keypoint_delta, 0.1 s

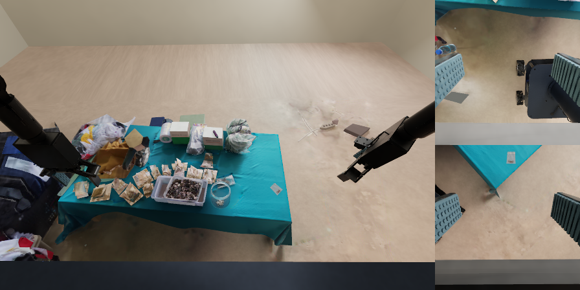R 395 507 357, -3 97 25, 72 -15 68, 84. L -403 549 328, 2 100 2, 100 -2 -3, 84. Base. Camera 1028, 0 75 66, 100 -1 0

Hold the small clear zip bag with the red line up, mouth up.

R500500500500500500500500500 L500500500 B510503500
